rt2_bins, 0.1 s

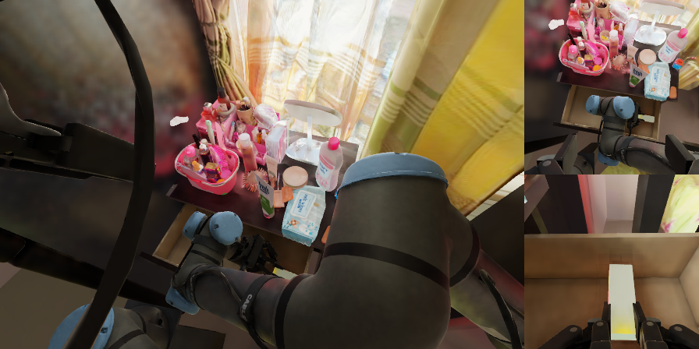R 234 68 -84, -15 -75 -64, -98 19 0, 25. L 174 211 512, 42 -1 -91, -2 -100 0, 88. Camera 57 11 696, 56 18 -81, 18 -98 -10

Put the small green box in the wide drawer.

0 128 128 125 128 128 128 254 128 128 128 128 128 128 0
